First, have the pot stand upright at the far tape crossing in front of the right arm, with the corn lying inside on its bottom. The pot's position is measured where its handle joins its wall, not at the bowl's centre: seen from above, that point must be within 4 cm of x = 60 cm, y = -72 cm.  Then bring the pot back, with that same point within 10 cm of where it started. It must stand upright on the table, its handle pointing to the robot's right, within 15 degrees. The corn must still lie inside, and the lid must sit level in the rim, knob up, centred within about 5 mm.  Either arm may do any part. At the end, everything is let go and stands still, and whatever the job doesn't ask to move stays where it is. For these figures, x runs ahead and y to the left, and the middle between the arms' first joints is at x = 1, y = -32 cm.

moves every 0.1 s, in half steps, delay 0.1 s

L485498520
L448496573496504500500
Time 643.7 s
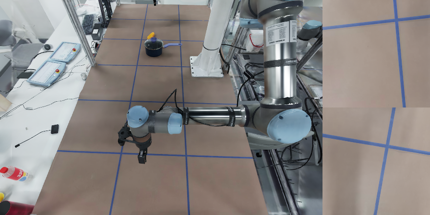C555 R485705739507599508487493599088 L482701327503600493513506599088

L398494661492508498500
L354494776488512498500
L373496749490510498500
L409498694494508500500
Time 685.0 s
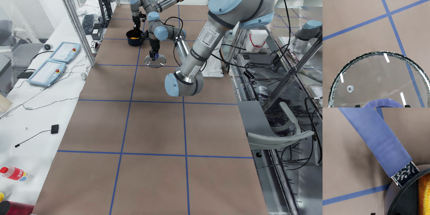C555 R443735652500600500473500404031 L491708519500600500538500592063

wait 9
R498498500500500500469
R498498500500500500469
R498498500500500500469
hold
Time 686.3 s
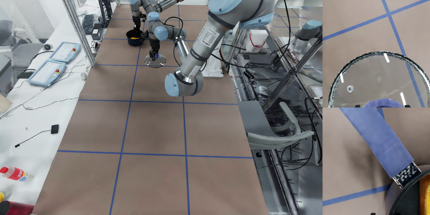C555 R443735652500600500473500404027 L491708519500600500538500592063

R498498500500500500478
R500498500500500500492
hold
hold
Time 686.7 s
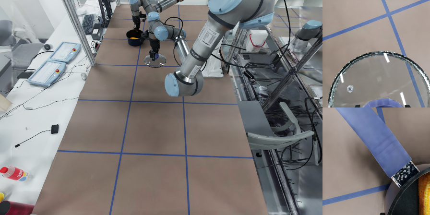C555 R443735652500600500473500404004 L491708519500600500538500592063

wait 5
R500490502
R500478502
R500466502
R500458502
R498452500
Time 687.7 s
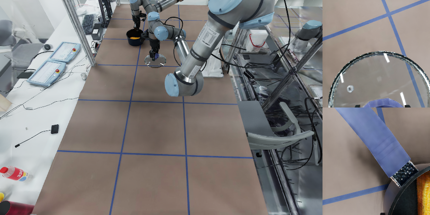C555 R443732652500600500473500404004 L491708519500600500538500592063

R498450500
R498456498
R498468498
R500478498
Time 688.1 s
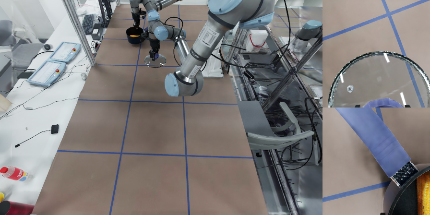C555 R443727652500600500473500404004 L491708519500600500538500592063

R500488500
R500492500
R498496500
hold
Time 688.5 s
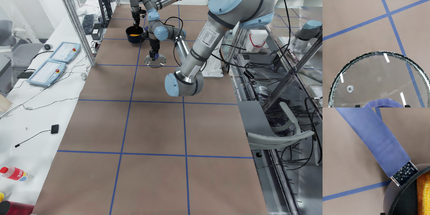C555 R443725652500600500473500404004 L491708519500600500538500592063

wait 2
R506500482500492500497
R526506439502474500497
R555512375504446500497
R597518305504414500497
R637516250504386498497
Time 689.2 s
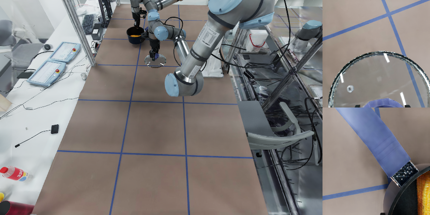C555 R447726643500600501486501401004 L491708519500600500538500592063

R620512291502404498497
R646506274500392498497
R666498272498388500497
R637496320498410500497
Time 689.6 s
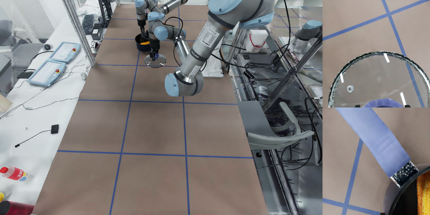C555 R461727619500600502525502403004 L491708519500600500538500592063

R649490322498408500497
R640486344498416500497
R622486371498430500497
R589490408498450500497
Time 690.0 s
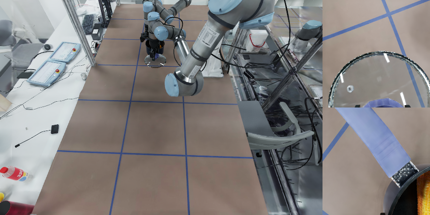C555 R480726595500600501563501423004 L491708519500600500538500592063

R556494444498468500497
R531498469498484500497
R516498482500492500497
R508500490
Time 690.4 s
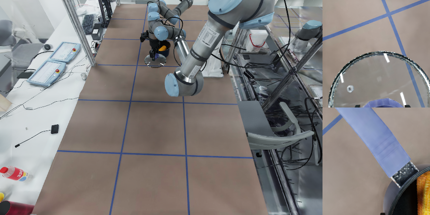C555 R486725589500600500572500431004 L491708519500600500538500592063

R506500494
R504500496
hold
hold
